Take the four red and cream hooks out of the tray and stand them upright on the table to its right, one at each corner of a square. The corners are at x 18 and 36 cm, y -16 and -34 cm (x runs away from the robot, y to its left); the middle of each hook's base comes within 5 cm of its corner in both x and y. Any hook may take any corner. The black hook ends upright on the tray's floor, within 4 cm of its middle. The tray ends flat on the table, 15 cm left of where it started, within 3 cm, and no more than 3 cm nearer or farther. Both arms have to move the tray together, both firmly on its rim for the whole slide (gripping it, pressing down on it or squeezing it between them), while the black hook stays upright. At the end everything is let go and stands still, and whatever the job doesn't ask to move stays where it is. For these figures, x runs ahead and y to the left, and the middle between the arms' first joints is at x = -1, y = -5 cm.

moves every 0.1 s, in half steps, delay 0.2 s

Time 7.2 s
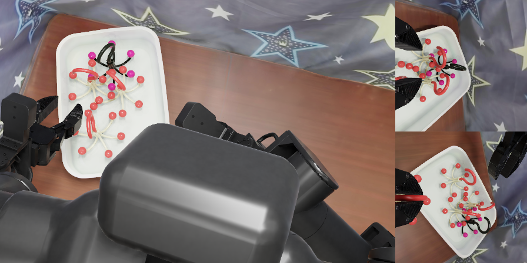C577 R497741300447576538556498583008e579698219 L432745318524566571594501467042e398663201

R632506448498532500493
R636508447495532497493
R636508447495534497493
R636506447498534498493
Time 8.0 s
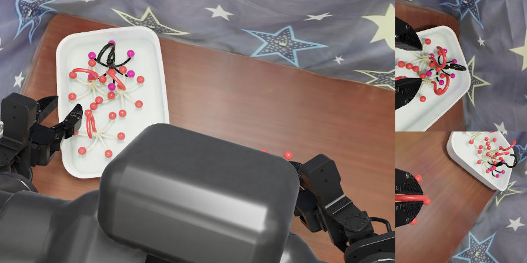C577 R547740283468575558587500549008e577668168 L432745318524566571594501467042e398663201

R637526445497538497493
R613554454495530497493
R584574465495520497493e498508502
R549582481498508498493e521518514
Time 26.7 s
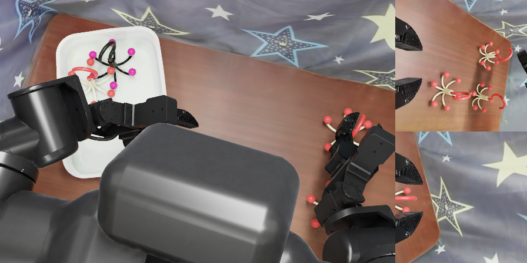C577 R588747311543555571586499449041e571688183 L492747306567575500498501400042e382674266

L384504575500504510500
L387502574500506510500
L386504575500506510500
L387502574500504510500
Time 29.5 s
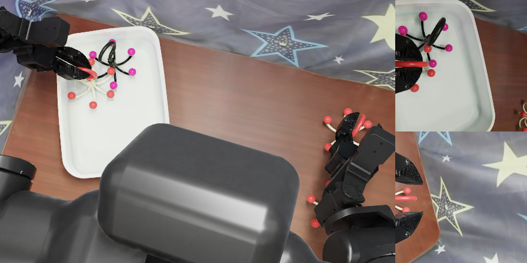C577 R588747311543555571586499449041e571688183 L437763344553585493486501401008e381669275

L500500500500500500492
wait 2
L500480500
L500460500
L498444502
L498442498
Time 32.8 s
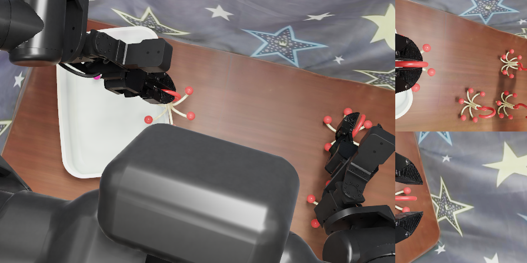C577 R588747311543555571586499449041e571688183 L489741324553585494487501401008e399625314

L627502498
L627500498
L627500498e600530525
L625512499e602540516
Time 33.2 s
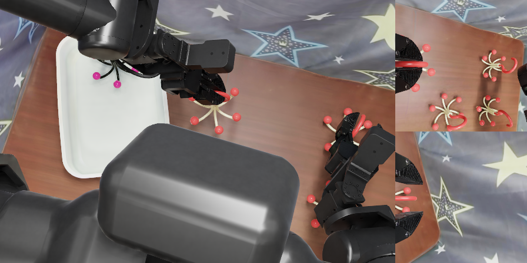C577 R588747311543555571586499449041e571688183 L518741324552585493486501401008e424629326

L625524499
L594552498
L567572497
L532582497
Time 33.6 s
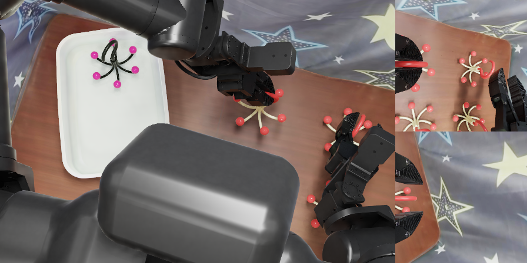C577 R588747311543555571586499449041e571688183 L542746324553584494486502401008e443638328

L515578495e519572483
L500562498e501562485
L500542492
L502522498500500498534
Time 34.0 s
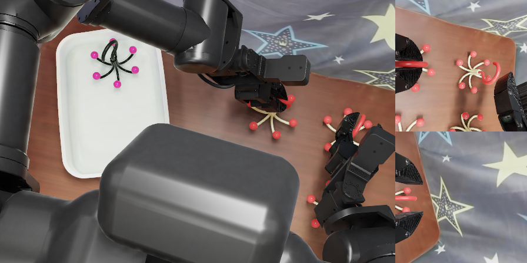C577 R588747311543555571586499449041e571688183 L546761324552585493486501401008e450648326

L503510497500500498534
L501506496498500500528
L499504496498500500511
L499502496
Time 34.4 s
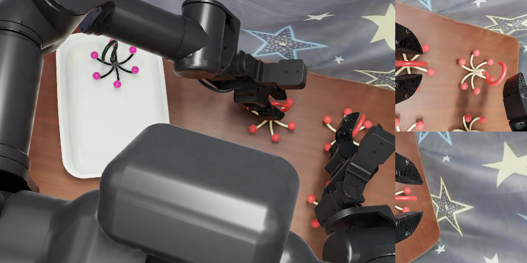C577 R588747311543555571586499449041e571688183 L546763324553584493486501401038e450652325

L499502496
L499502496
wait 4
L498476500
L496454501
L483420514502496500500
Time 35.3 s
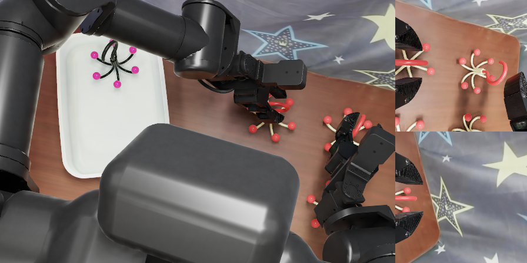C577 R588747311543555571586499449041e571688183 L546763323553584493486500401041e449652325

L465404518502494500500
L427432533502478502500e409462506
L399468541501462504500e392488493
L381494537497458505500
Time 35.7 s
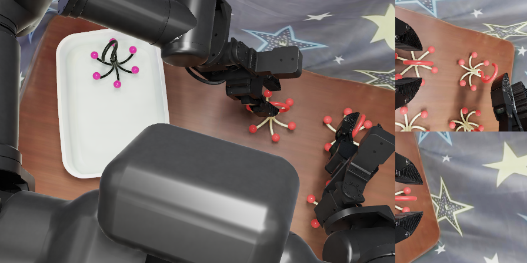C577 R588747311543555571586499449041e571688183 L537747327553585498495501400041e437643327

L385498534497462505500
L381500537497462505500
L380500539499460504500
L380500541499460504500
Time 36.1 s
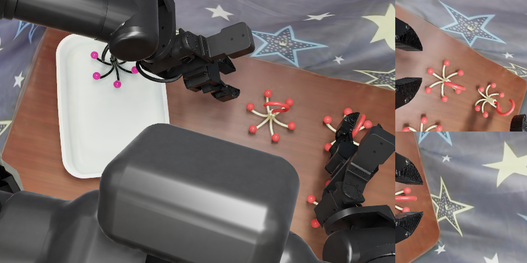C577 R588747311543555571586499449041e571688183 L512747335548587511525499403041e416641322

L382500541497460505500
L381498543499460504500
L382498543499460504500
L380500541499460504500
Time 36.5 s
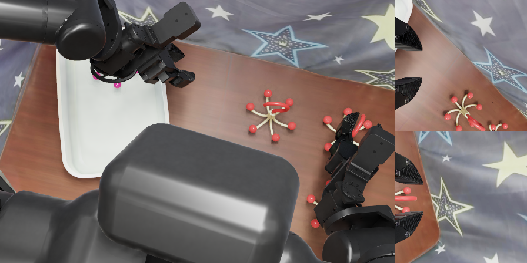C577 R588747311543555571586499449041e571688183 L487747343540589523552499415041e398640313

L381498543499460504500
L386498540499460504500
L390498541499462506500
L413500534499472504500
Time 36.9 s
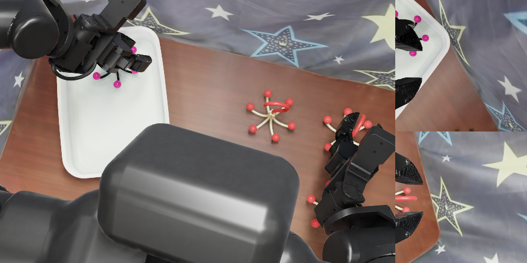C577 R588747311543555571586499449041e571688183 L462747351529590532575499434041e386638303

L434500527500480502500
L468498513500490502500
L489498507
L501498504
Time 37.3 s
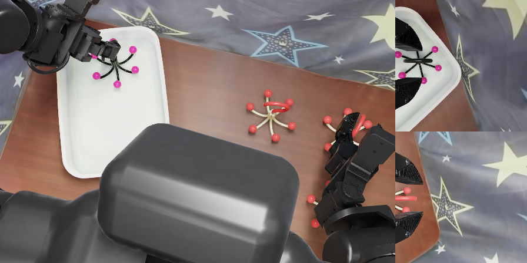C577 R588747311543555571586499449041e571688183 L448748355522591535584501446041e382638298

L501498504
L501498504
L501498504
hold
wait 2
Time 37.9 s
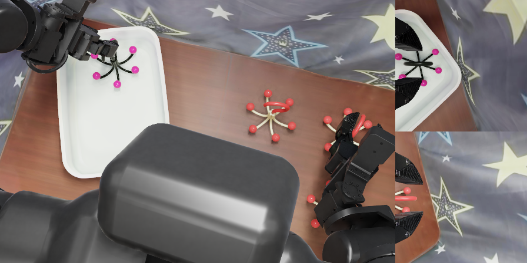C577 R588747311543555571586499449041e571688183 L449747356522591535584501446041e382638298

hold
L500522502
L501542506
L500560500
L500566500
L500558498
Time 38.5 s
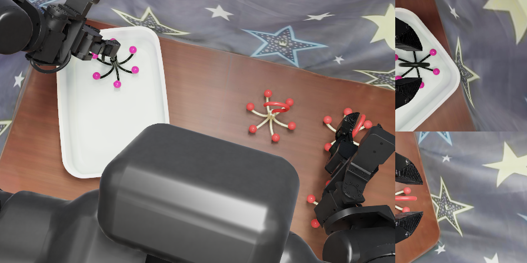C577 R588747311543555571586499449041e571688183 L449754358522591536584501446041e384640300

L500546498
L500526498498500500460
L499512496500500500460
L501504496500500500470
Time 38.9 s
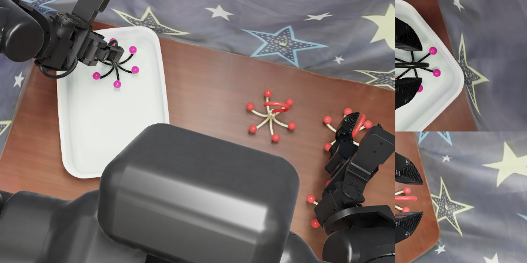C577 R588747311543555571586499449041e571688183 L449762358521591535584501446031e387643304

L501504496498500500489
L499502494498500500493
L499502494500500498493
L499504494500500498493
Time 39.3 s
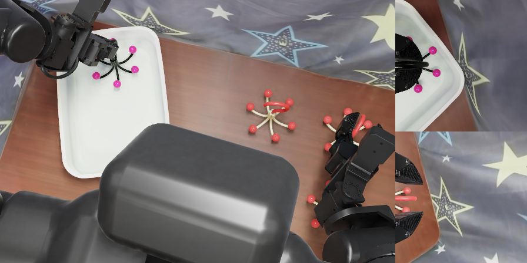C577 R588747311543555571586499449041e571688183 L449763359521591536584501446008e388644304

L499504496
L501502496
L501502496
L499502496
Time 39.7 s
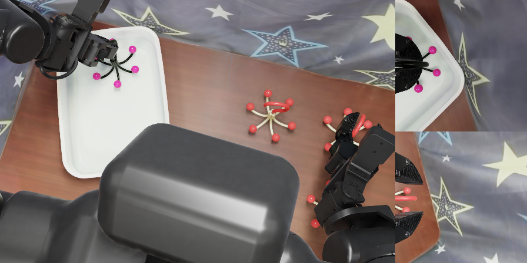C577 R588747311543555571586499449041e571688183 L449763358522591536584501446008e387643303

L499502496
L500494480
L502484463
L502474444
L506466437
L507476423
L508484414
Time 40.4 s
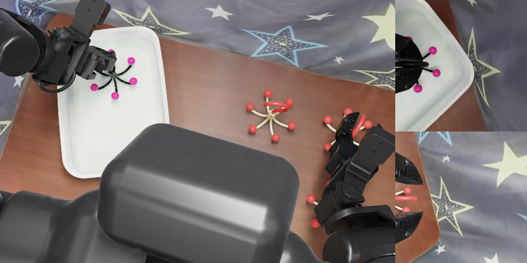C577 R588747311543555571586499449041e571688183 L449760349521591535585501447008e383643299

L506504427
L504518446
L503522477
L501526494
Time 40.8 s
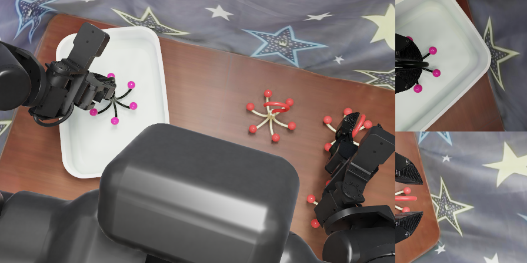C577 R588747311543555571586499449041e571688183 L450759332522591535584501446008e379643292

L501516506500500500534
L498508502500500502534
L499502504502500500528
L501498504502500500511
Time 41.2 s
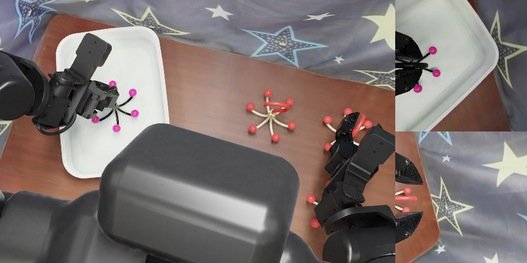C577 R588747311543555571586499449041e571688183 L450763331521591535584501446030e380644293

L499498504
L499498504
L501498504
L501498504
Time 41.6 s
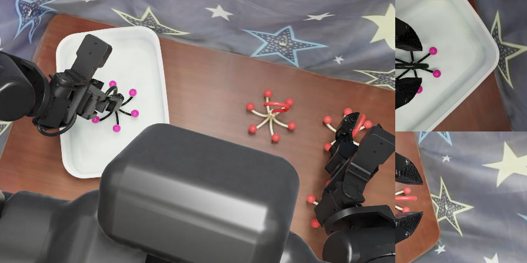C577 R588747311543555571586499449041e572688183 L450763331522591535584501446041e379644292

L501498504
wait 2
R477504499497494505500 L500476500
R454508496496490511500 L498454498
R419512494494484518500 L499430488500502502500
R395516491493478524500 L499416476501506504500
R381516490492474526500 L498456447503526514500
R378520486490474527500 L496502427506544525500
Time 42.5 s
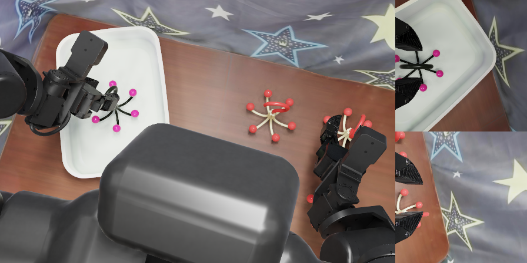C577 R573750310528562573591508458041e572687182 L449751327520592534583503444041e376641289

R375518489492474528500e489506505 L494534401503550532500
R377516491492474528500e486512509 L494546391501550533500
R375516489492474528500 L492552383499550533500
R377514493492474528500 L491552385501550533500
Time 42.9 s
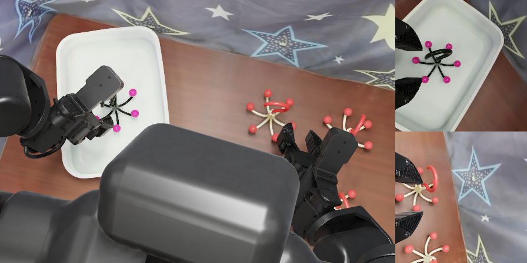C577 R547755306500571570594525475041e572688183 L447755312511593534557522421041e379643291

R375520491490476529500 L492548389501548531500
R377518493492476526500 L491546393498546529500
R375522491492476526500 L491538416497534523500
R377526491493476524500 L492528436498526517500
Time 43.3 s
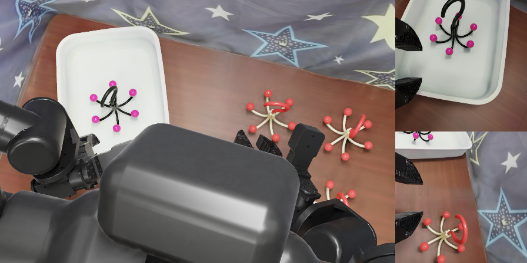C577 R521758304472572563590543490041e569692188 L445764292501594535521534408041e390653302

R385536491492476526500 L495516466500514508500
R393544491490474529500 L497508484
R427544496493480522500 L497502497
R451538499494484518500
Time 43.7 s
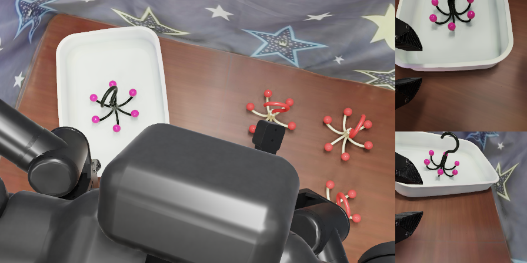C577 R497765301447568551580560503041e567697197 L445767284498594535508535407041e397661306

R476522501496490509500
R493508506e507504515
R497498503
hold
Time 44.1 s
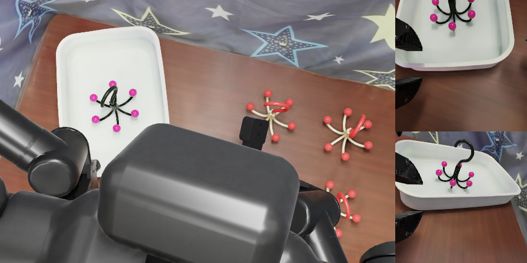C577 R491770301439565545575566506041e567700203 L445767284498594535508535407041e397661306

hold
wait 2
R488512509 L499516506
R477524517 L499534513
R468526522 L497542515
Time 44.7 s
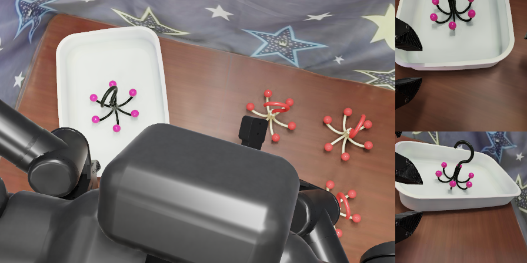C577 R491771301439565545575566507041e566700205 L445769284498594535508535407041e398662306

R468526522 L497544515
R473524518e497508531 L497536513
R477520515e505506530 L499530513
R490514508502500500460 L499516506500500500460
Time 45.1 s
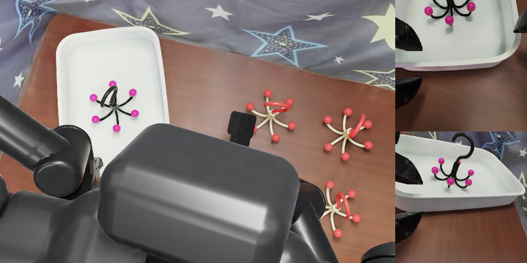C577 R486776305439565545575566506041e563702209 L444776287498594535508535407041e400664306

R496506501500500500460 L501506504500500500460
R498500498500500500470 L500502500500498500470
R500502500500500500490 L500500500500498500489
R500502498500500500491e507500505 L500500502500500500492
